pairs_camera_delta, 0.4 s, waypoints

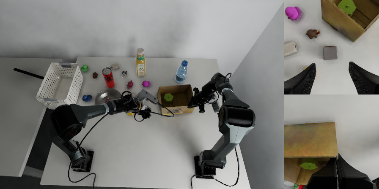R 263 63 952, -42 52 74, 7 84 -54, 3. L 4 81 937, 31 16 94, 77 54 -34, 68. Camera 939, -1 -52 -85

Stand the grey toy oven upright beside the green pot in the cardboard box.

R: position x=-1 y=+2 z=-1 rotation rx=-0.6 ry=-0.4 rz=+0.0 grip=-3 | L: position x=+22 y=+2 z=+58 rotation rx=+0.4 ry=+0.1 rz=-0.7 grip=-1
